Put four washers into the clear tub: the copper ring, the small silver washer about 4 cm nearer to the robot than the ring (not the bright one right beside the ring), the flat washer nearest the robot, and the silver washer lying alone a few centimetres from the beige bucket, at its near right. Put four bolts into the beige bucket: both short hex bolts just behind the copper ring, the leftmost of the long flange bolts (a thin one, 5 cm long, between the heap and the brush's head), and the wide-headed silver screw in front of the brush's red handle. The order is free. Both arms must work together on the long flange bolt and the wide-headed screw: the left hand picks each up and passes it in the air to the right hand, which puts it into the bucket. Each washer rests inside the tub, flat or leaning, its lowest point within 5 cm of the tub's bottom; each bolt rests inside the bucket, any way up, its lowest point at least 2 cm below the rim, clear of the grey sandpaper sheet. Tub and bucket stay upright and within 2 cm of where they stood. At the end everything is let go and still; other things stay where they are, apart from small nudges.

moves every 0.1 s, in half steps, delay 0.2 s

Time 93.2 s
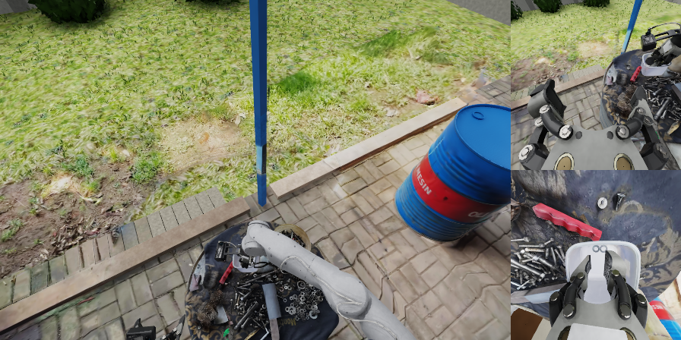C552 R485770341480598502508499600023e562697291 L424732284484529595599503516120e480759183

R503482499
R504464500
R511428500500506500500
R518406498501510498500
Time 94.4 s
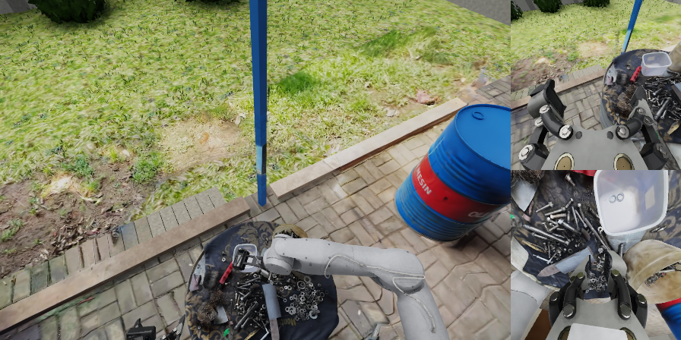C552 R510757320484598507532499595023e598682304 L424732284484529595599503516120e480759183

R574536440499512497500
R557540451499510497500
R533538469498506499500
R517536483e513528500
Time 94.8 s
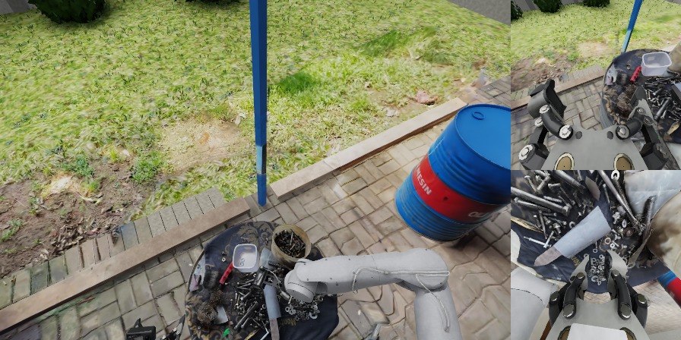C552 R525763307486599508540498591023e611684304 L424732284484529595599503516120e480759183

R508522495
R505510493
hold
hold
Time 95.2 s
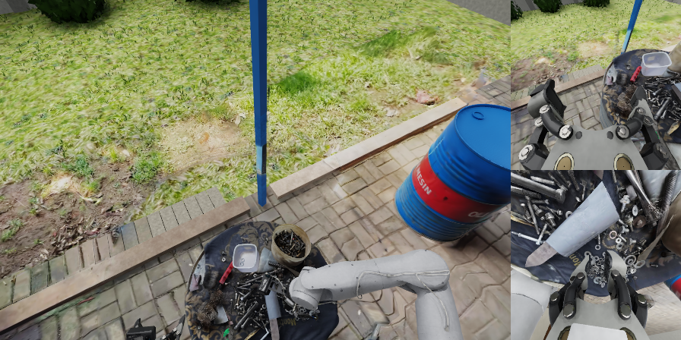C552 R527768305486599507541499591023e614687304 L424732284484529595599503516120e480759183

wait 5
R499516502507502505500
R501530503513502511500
R503540497511500511500
R503540497510498508500
R501532498505498504500
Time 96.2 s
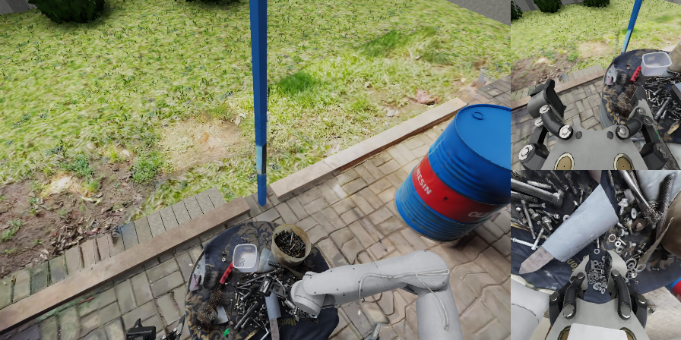C552 R527772306480597514542495591023e615690304 L424732284484529595599503516120e480759183

R501526498
R497516501
R498510499
R499506497
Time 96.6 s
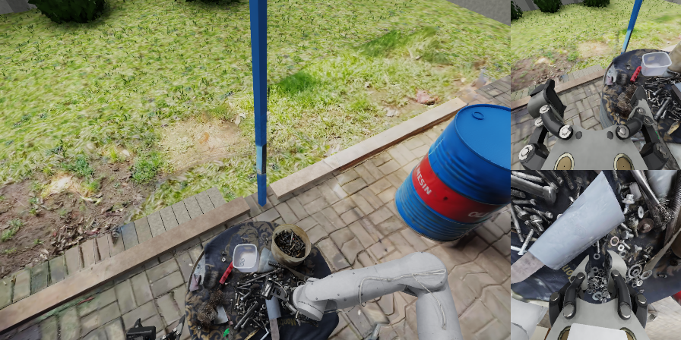C552 R527777306479596516542494591023e616693304 L424732284484529595599503516120e480759183

R498504499
R498504499500500500495
R498504499500500500495
R501504498500500500495
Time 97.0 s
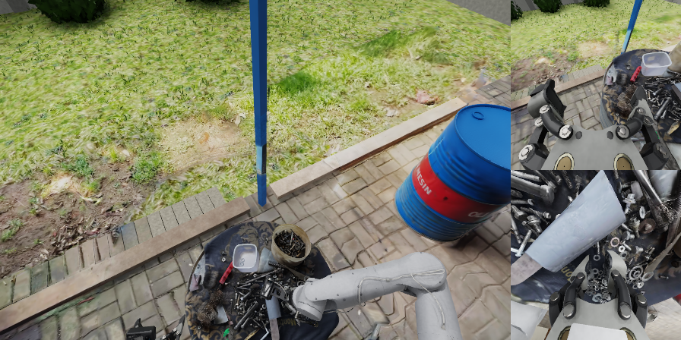C552 R526777306478596516542494591022e616693304 L424732284484529595599503516120e480759183

R500502500500500500495
R500502500500500500495
R502502501500500500495
R501502503501500498495
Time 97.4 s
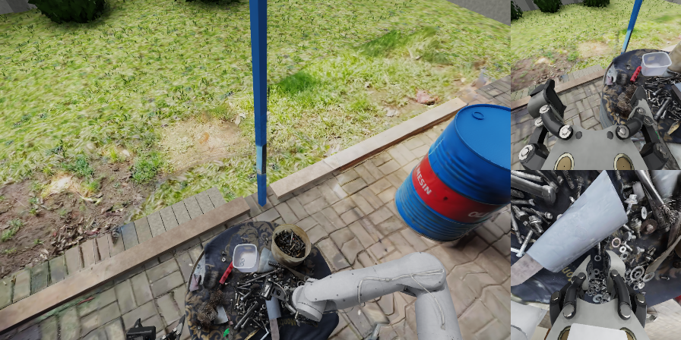C552 R526777306478596516541494591018e616693304 L424732284484529595599503516120e480759183

R501502503501500498495
R503500503500502500495
R503500503500502500495
R502500505500502500495
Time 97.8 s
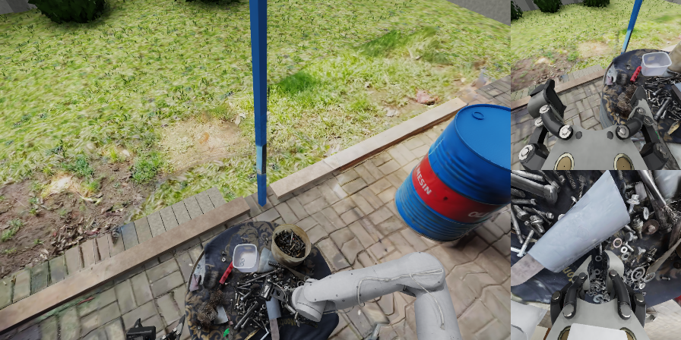C552 R526778305478596516541494591014e615693304 L424732284484529595599503516120e480759183

R503502503500502500495
R503502503500500500495
R504502501500500500495
R504500501501502498495
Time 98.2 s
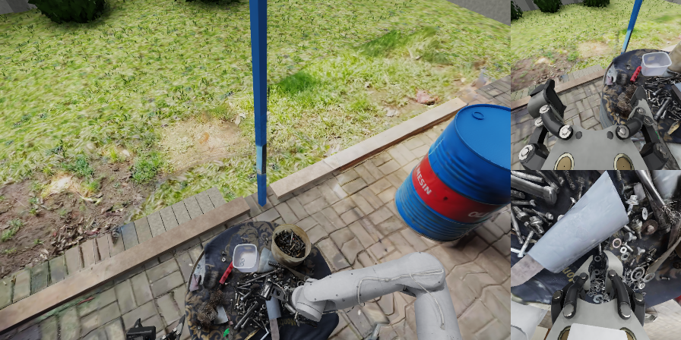C552 R526778306478596516541494591011e616693304 L424732284484529595599503516120e480759183

R504500501501502498508
hold
hold
hold
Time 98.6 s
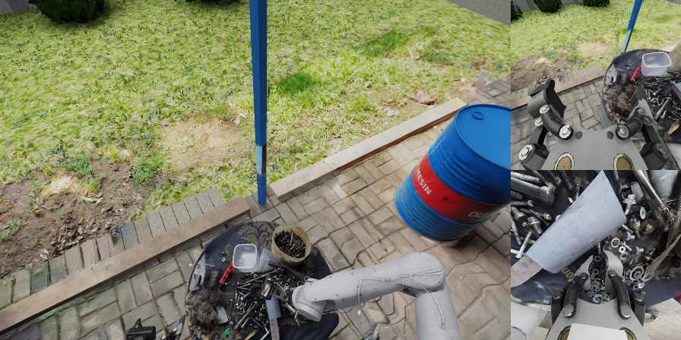C552 R526778306478596517542494590011e616693304 L424732284484529595599503516120e480759183

R500486500
R497470501
R482446515499496502500
R466426528499494502500
R444412554499494502500
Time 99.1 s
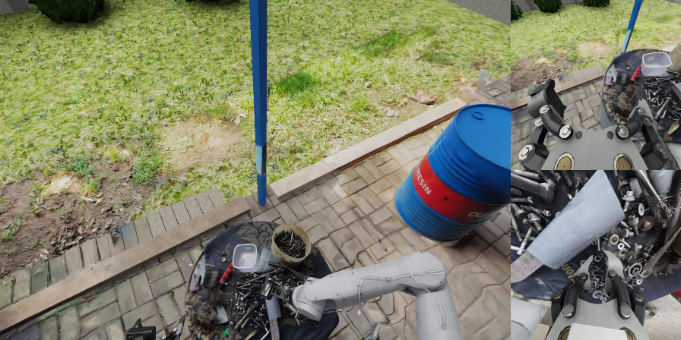C552 R527774306480597515541495591011e614690304 L424732284484529595599503516120e480759183

R424408566499494502500
R410410582501494503500
R403414583499492502500e413482500
R398430586499492502500e396494493
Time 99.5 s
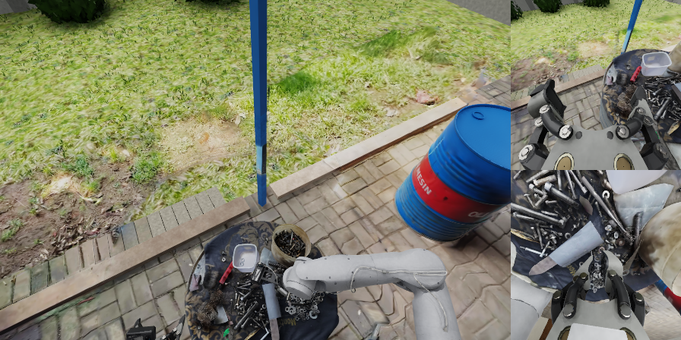C552 R515758319481597512537496593011e605685304 L424732284484529595599503516120e480759183

R391446586497494503500
R400492574496494500500
R406524563497494501500
R430564540498496499500
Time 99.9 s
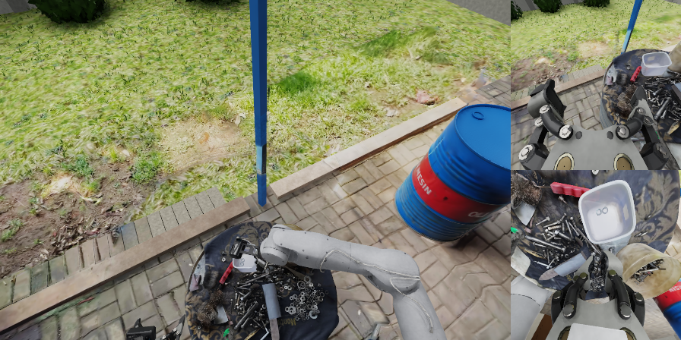C552 R497749337480598509531498595011e585685301 L424732284484529595599503516120e480759183

R447584523498498499500
R466584506
R475572499
R482548496
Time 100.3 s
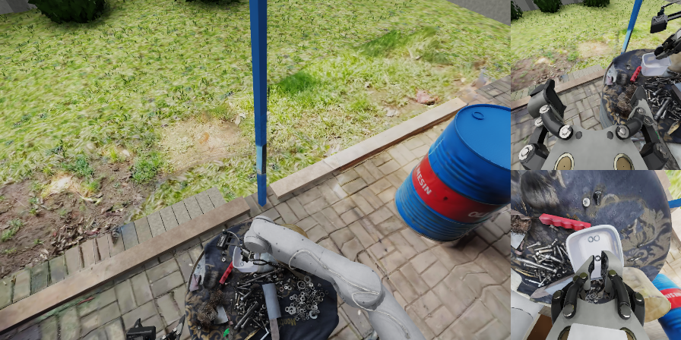C552 R487763344481598508529498596011e567693294 L424732284484529595599503516120e480759183

R487530495
R491512497
R493504495
R493498495
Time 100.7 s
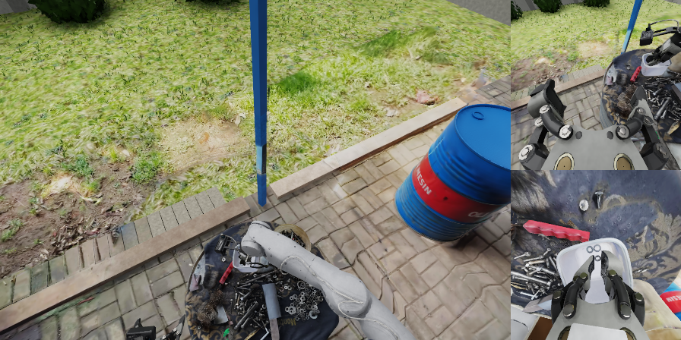C552 R486770344482598507529498596011e561698291 L424732284484529595599503516120e480759183

R493498497
R496498499
R493498495
R496498499
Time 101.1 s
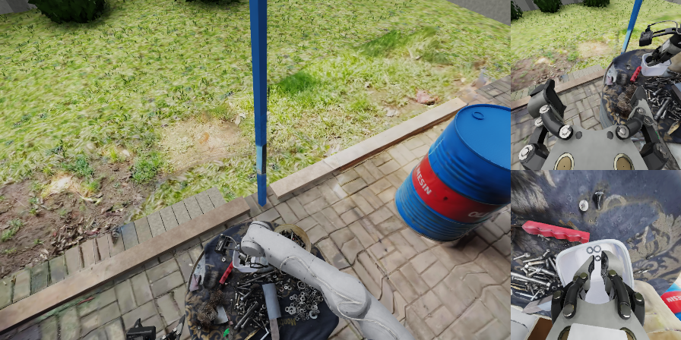C552 R485770344482598507529498596011e561698290 L424732284484529595599503516120e480759183

hold
R496498499
hold
hold
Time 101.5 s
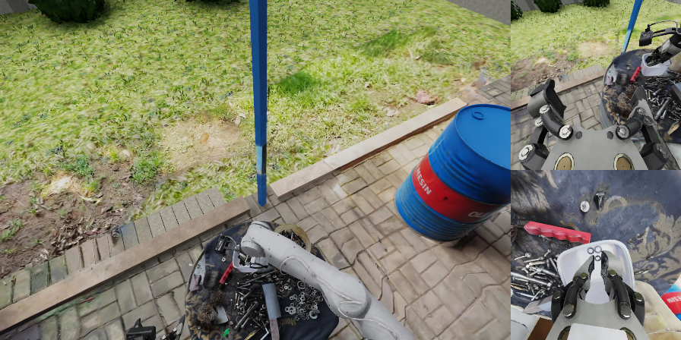C552 R485770344481598507529499596011e561698290 L424732284484529595599503516120e480759183

hold
hold
R500500500500500500514
R500500500500500500514
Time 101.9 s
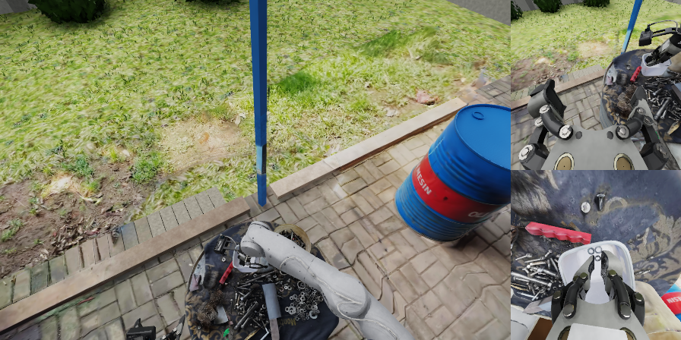C552 R485770344481598507529499596011e561698290 L424732284484529595599503516120e480759183

R500500500500500500511
hold
hold
hold
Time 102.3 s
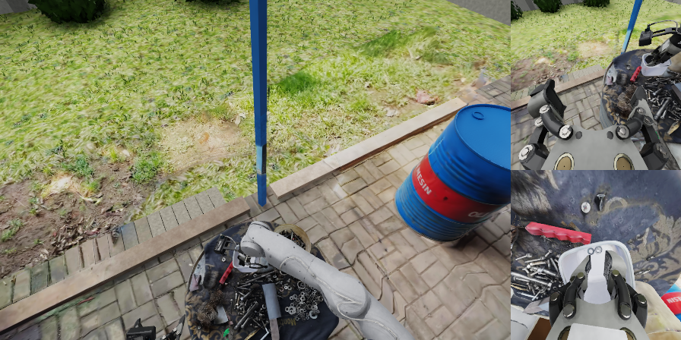C552 R485770344481598507529499596024e561698290 L424732284484529595599503516120e480759183

hold
R503482499
R505462498
R515424501499504502500
R521398501497510503500
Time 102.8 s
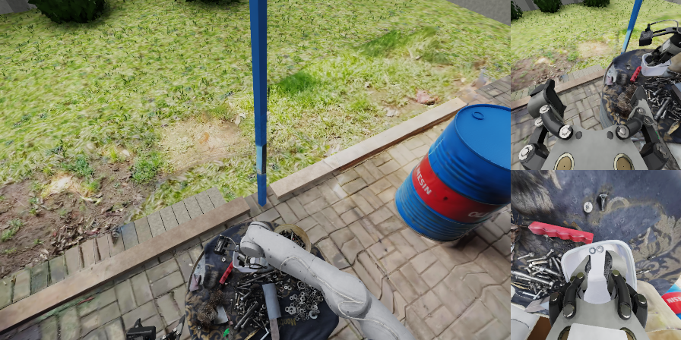C552 R485767343481598507529499596024e564695292 L424732284484529595599503516120e480759183

R548408492497512507500
R573432482497514507500
R614476470495516507500
R634502460495518509500
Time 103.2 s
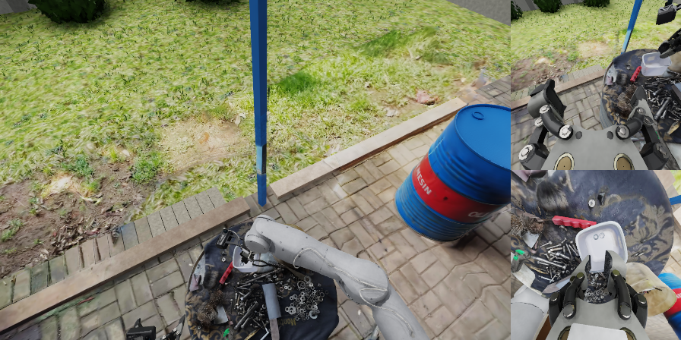C552 R492752339478597506537503593024e580688299 L424732284484529595599503516120e480759183

R648520453493520508500
R648522453493520508500
R630532454493518508500
R615544461493518508500
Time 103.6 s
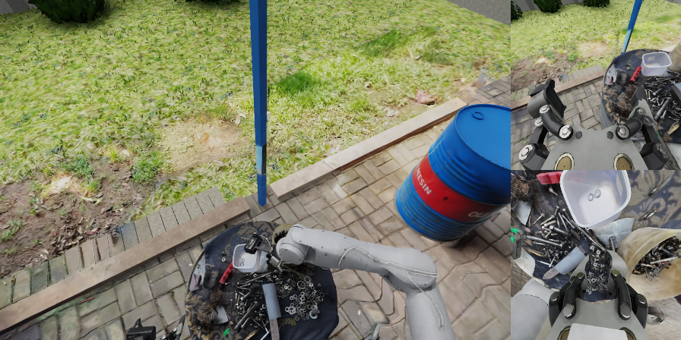C552 R518754330473596505548509587024e610688304 L424732284484529595599503516120e480759183

R574560472494514504500
R542570484495510502500
R516558491
R508542496
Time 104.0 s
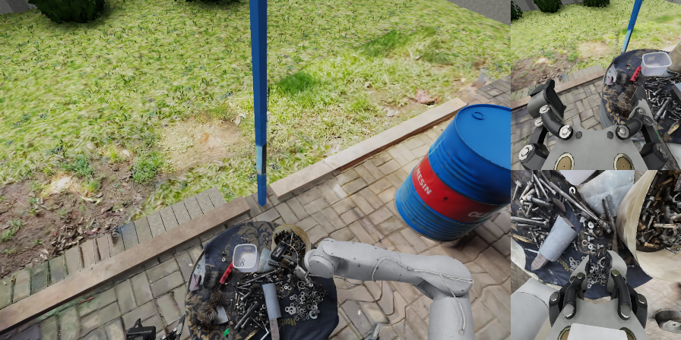C552 R533764324469595505555514582024e629692301 L424732284484529595599503516120e480759183

R502520501e500518500
R503508499e500514500
hold
hold
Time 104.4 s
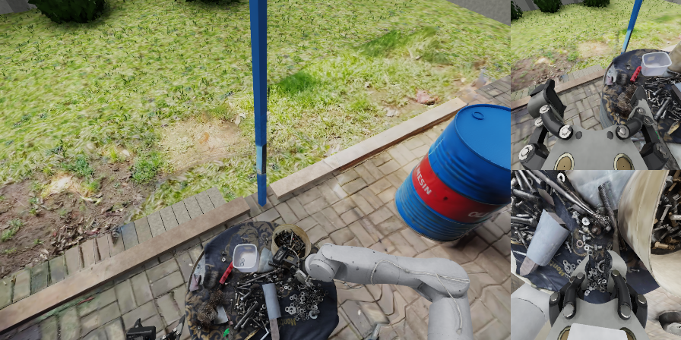C552 R534769324469595504556514582024e630696300 L424732284484529595599503516120e480759183

hold
hold
hold
hold
hold
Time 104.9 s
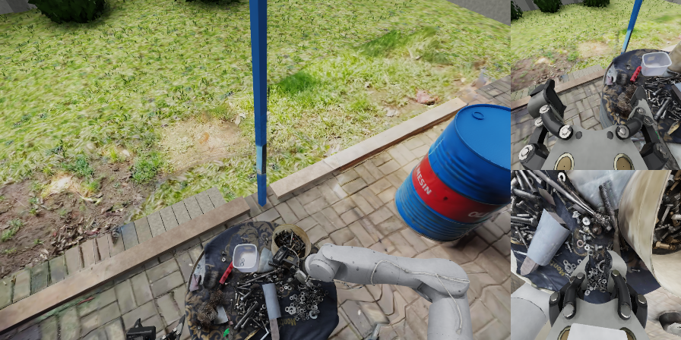C552 R534769324470595504556515581024e630697300 L424732284484529595599503516120e480759183

hold
R496518500
R493534502
R493542497
R493540497
R493534497
R494528498
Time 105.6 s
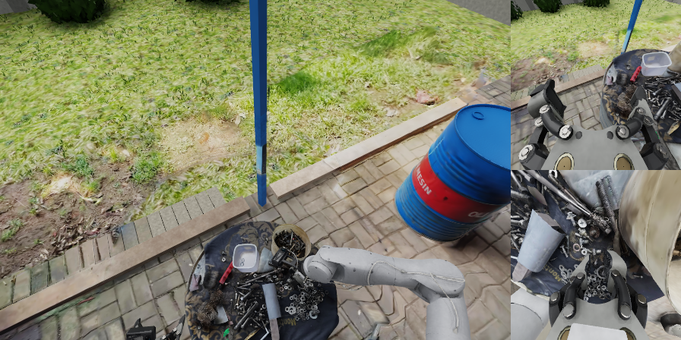C552 R533775324469595504557514581024e628699301 L424732284484529595599503516120e480759183

R494514498
R496506499
R498502499500500500495
R498502499500500500495
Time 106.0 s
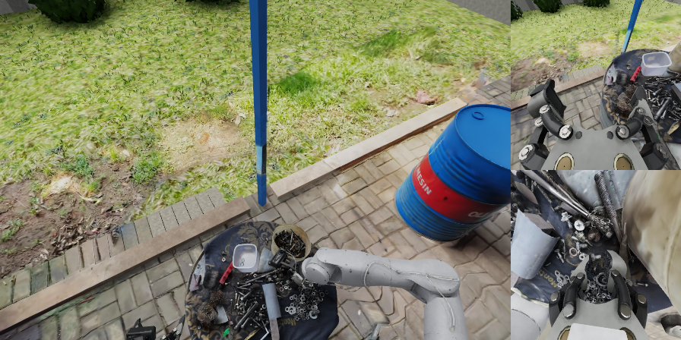C552 R533779324470595504557515581024e627700301 L424732284484529595599503516120e480759183

R498502499500498500492
R498500499500498500492
R498500499500500500492
R500500500500500500493
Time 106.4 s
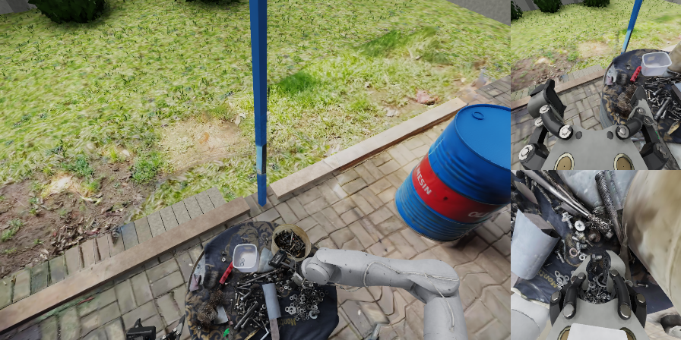C552 R532779324470595504556515581017e627700301 L424732284484529595599503516120e480759183

R500500500500500500495
R500500500500500500495
R500500500500500500506
hold
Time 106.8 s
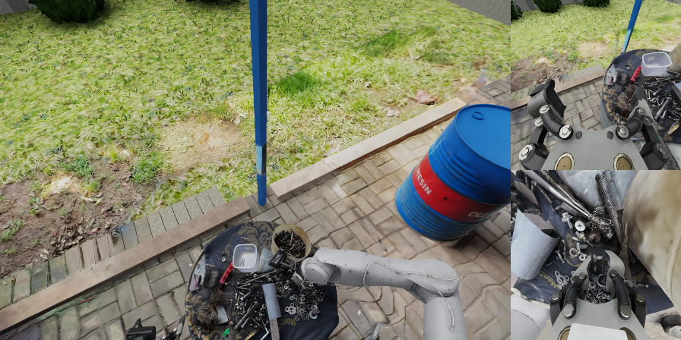C552 R532779324470595504556515581017e627700301 L424732284484529595599503516120e480759183

hold
hold
R503484499
R505470498
R510440502
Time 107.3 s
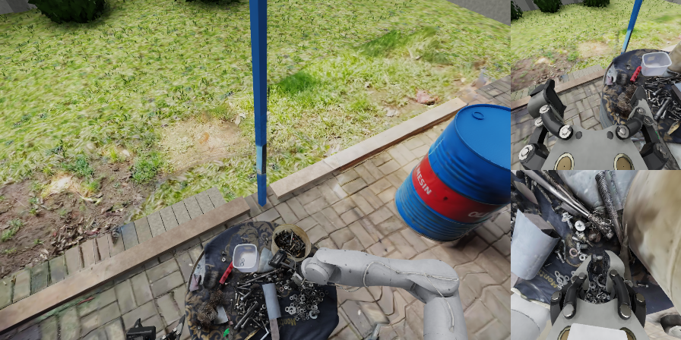C552 R533778324470595504556515581017e628699301 L424732284484529595599503516120e480759183

R514420503503500499500
R517398523508500496500
R520386537509500493500
R519396575511502493500
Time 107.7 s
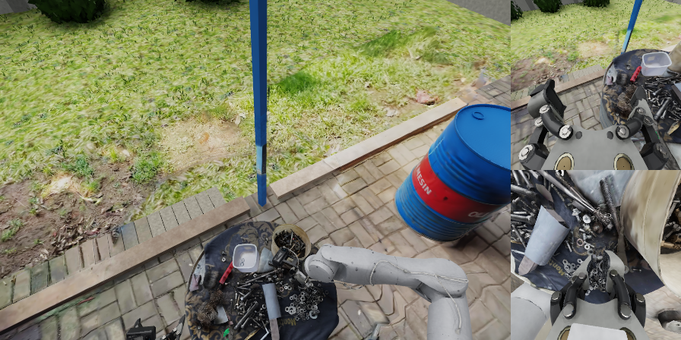C552 R535765324472596504556513582017e629694300 L424732284484529595599503516120e480759183

R517412604511502493500e483468506
R513444607509502493500
R507466596508502496500
R501512571506502496500
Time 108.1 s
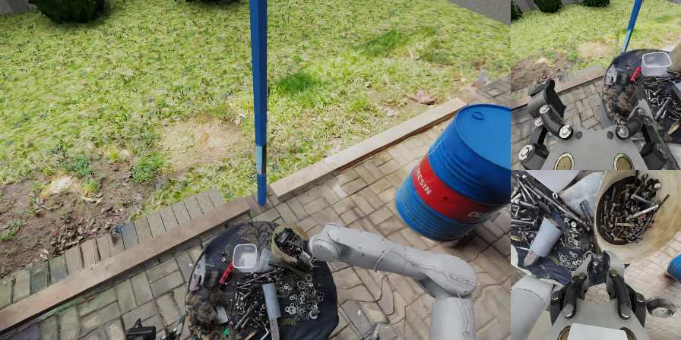C552 R540748341478597510556504582017e627688301 L424732284484529595599503516120e480759183

R499546555507502494500
R495570526
R495572509
R496554500
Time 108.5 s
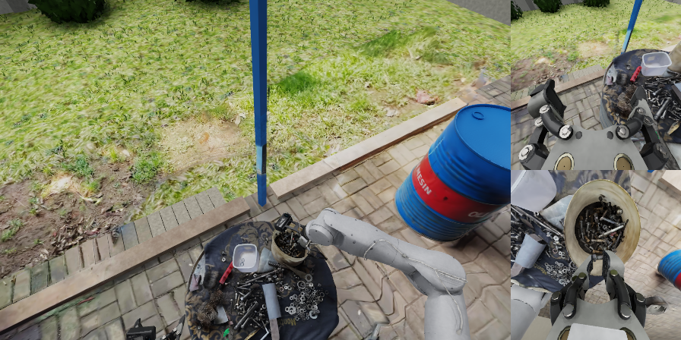C552 R539754353481597515557499582017e622689303 L424732284484529595599503516120e480759183

R496538500
R497518501
R498508499e496494500
Re497490501
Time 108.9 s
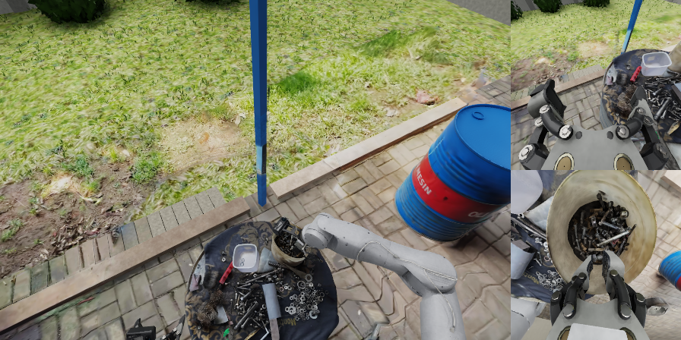C552 R539762353481597514557499582017e620692303 L424732284484529595599503516120e480759183

hold
R499496502
hold
hold
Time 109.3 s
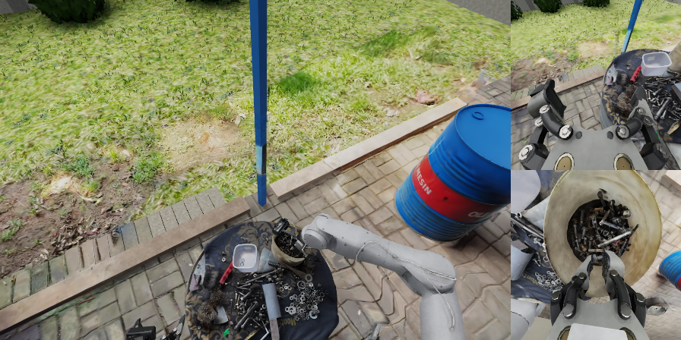C552 R539763353481597514557499582017e620691303 L424732284484529595599503516120e480759183

hold
R500498500500500500514
R500500500500500500509
R500500500500500500506
hold
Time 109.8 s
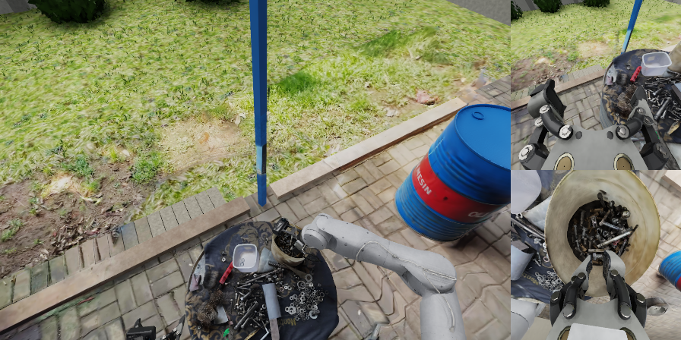C552 R538762353481597514557499582025e620691303 L424732284484529595599503516120e480759183

hold
hold
R501482496
R505464493
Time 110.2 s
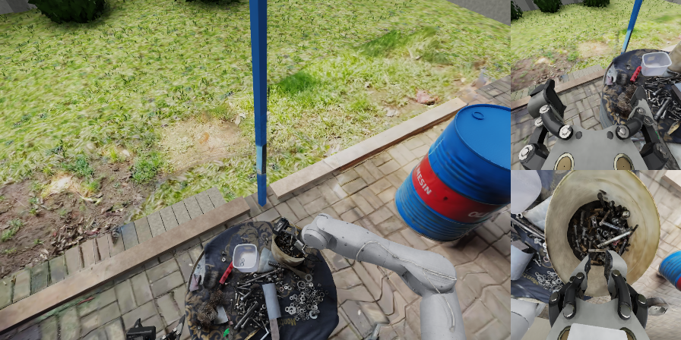C552 R538762353481597514557499582025e620690303 L424732284484529595599503516120e480759183

R499434474497502501500
R495416456492502504500
R476422421490502505500
R467442398490504505500
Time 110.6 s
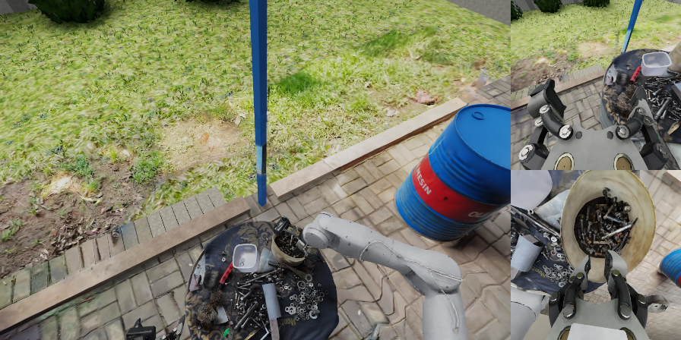C552 R538752347481598511557502582025e621687303 L424732284484529595599503516120e480759183

R461490394490502505500
R463526410490502505500
R469570433490502505500
R471592451490500503500e485538507
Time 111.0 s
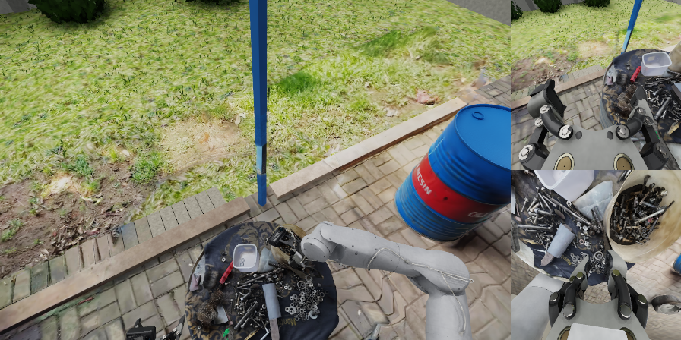C552 R531748328478597505561510579025e622686303 L424732284484529595599503516120e480759183

R483592470492500499500e483538504
R489578483
R493554495
R496540494
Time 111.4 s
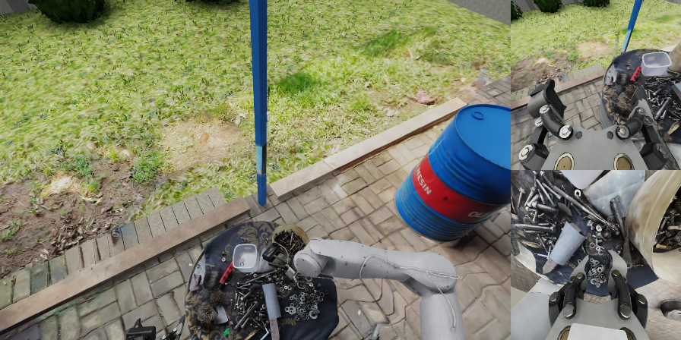C552 R526765322476597501560514578025e619692304 L424732284484529595599503516120e480759183

R499520497
R501508498
hold
hold
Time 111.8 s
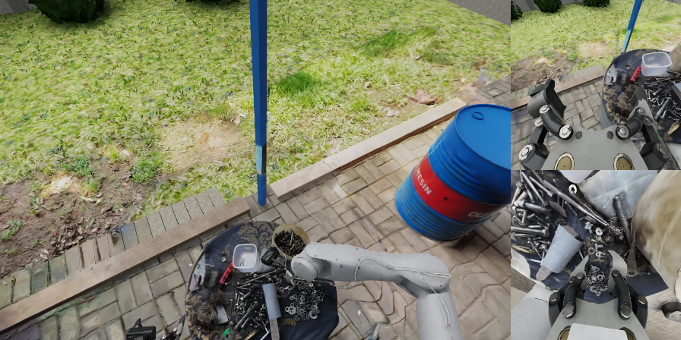C552 R526768322477597500560514578025e618695304 L424732284484529595599503516120e480759183

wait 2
R498518499
R494534498
R495542496
R496542499
R496534499
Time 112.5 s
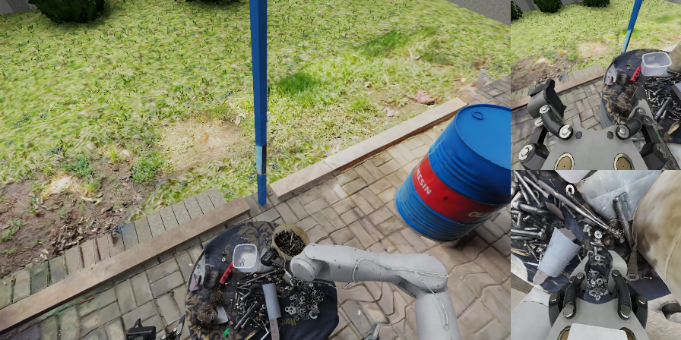C552 R525773322476597500560514578025e617697304 L424732284484529595599503516120e480759183

R499528497
R499514497
R501508498
R503508499500500500495
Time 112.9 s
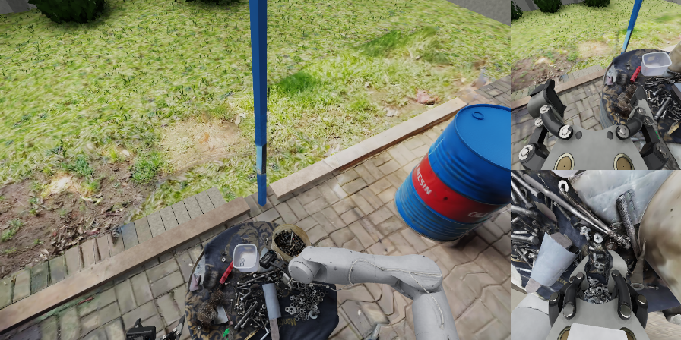C552 R524777322476597500560514578025e616699304 L424732284484529595599503516120e480759183

R503506499500500500495
R503506499498500499492
R504504501498502499492
R502502501500502500492
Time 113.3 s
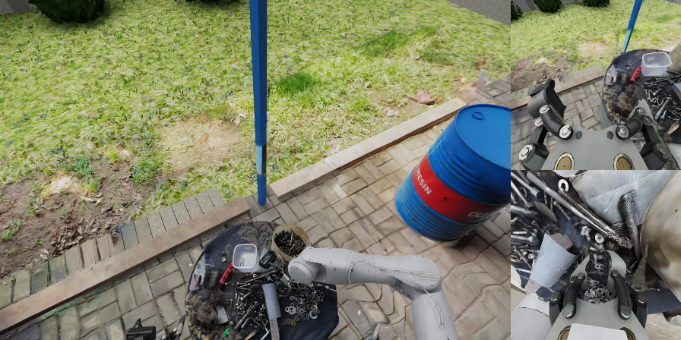C552 R524778321476597500560515579020e616699304 L424732284484529595599503516120e480759183

R502502501500500500493
R502500501500500500493
R502500501500500500495
R502500501500500500495
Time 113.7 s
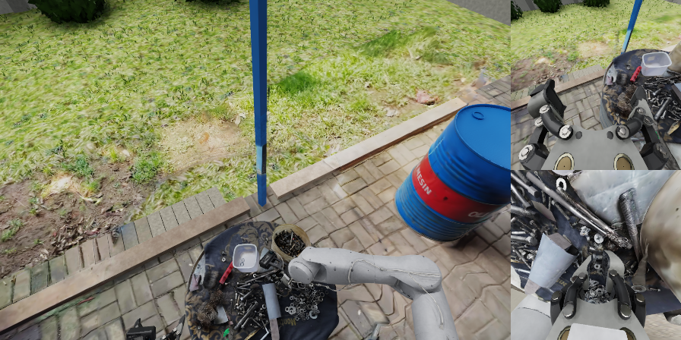C552 R524778322476597500560515578016e616699304 L424732284484529595599503516120e480759183

R500500500500500500506
hold
hold
hold
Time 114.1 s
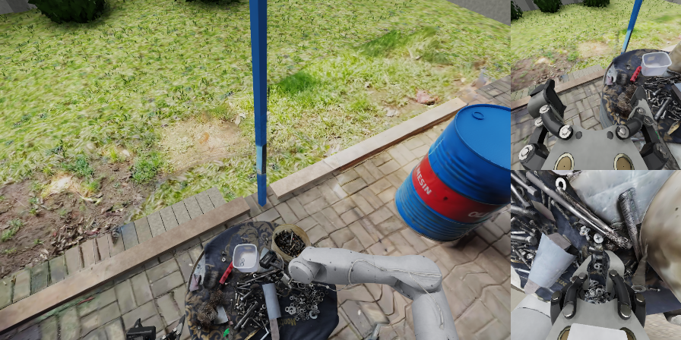C552 R525778322476597500560515578016e616699304 L424732284484529595599503516120e480759183

R503486499
R504472500
R507442505
R507420509
R514394525508500501500
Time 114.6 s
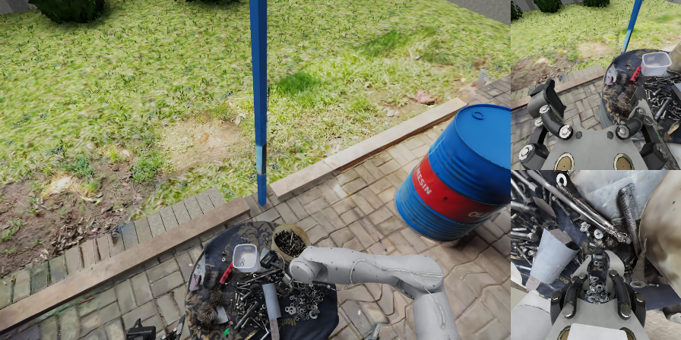C552 R526774321477597499560515578016e617696304 L424732284484529595599503516120e480759183

R522380534511500498500
R530384562515500499500
R539398585515500499500
R546440607513504499500
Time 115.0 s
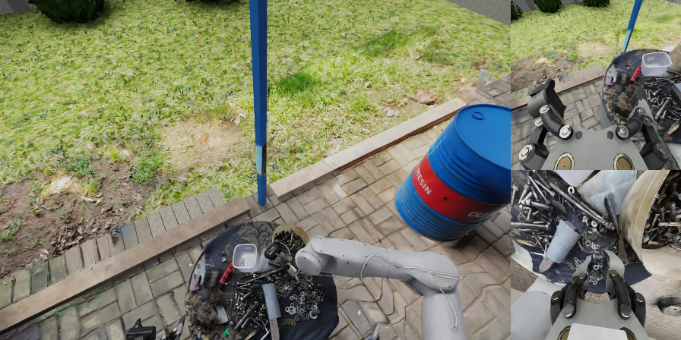C552 R531754327479598504560510580016e621688303 L424732284484529595599503516120e480759183

R545474615513504499500
R535526594510502495500
R522556574508502496500
R506570541
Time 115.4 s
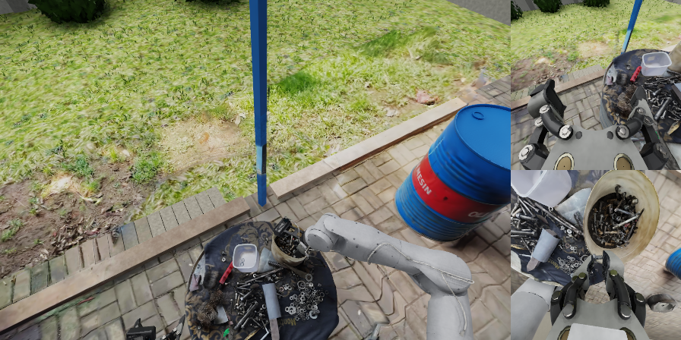C552 R540748348481597513561501579016e623685302 L424732284484529595599503516120e480759183

R499568521503500499500
R493548508
R494534500
R492512499
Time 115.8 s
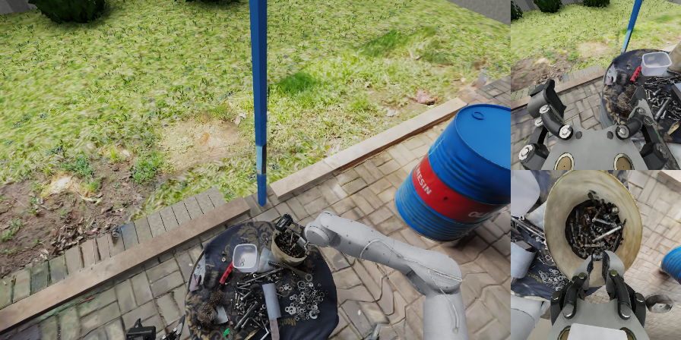C552 R541761354482597515562499579016e621689303 L424732284484529595599503516120e480759183

R494504498
R494498500
R496498500
R496498500
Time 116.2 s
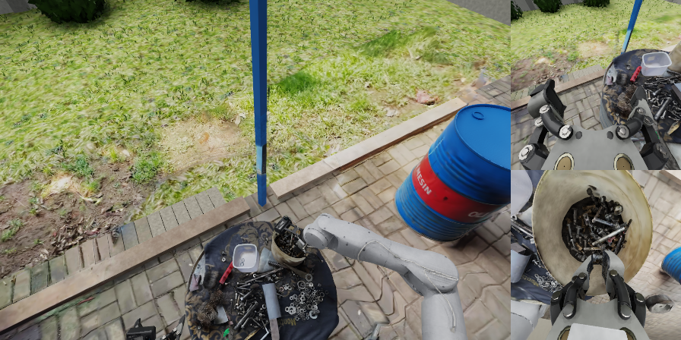C552 R541763354482597515561499579016e620690303 L424732284484529595599503516120e480759183

R494498500
R496498500
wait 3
R500498500500500500514
R500498500500500500508
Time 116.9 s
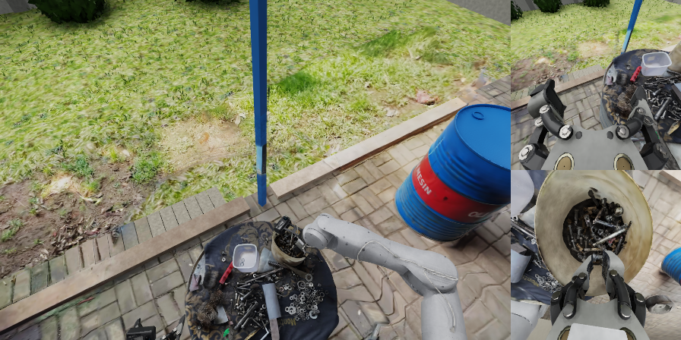C552 R540762354482597516561499579016e620690303 L424732284484529595599503516120e480759183

hold
hold
hold
hold
